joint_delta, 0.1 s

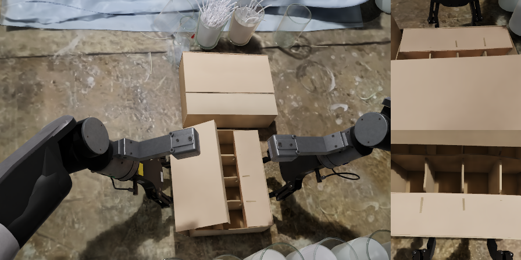R joints 70 56 -97 -91 33 21 47, 401 -146 60, 2 47 -89, 100 -5 -1, 70. L joints -54 44 80 -82 -27 14 -53, 412 69 48, -3 -62 -78, -100 5 1, 69. Camera 163 192 859, 40 -21 -89, -14 -97 17

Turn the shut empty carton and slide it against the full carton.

R500500500500500500500501 L498494498496499507504501
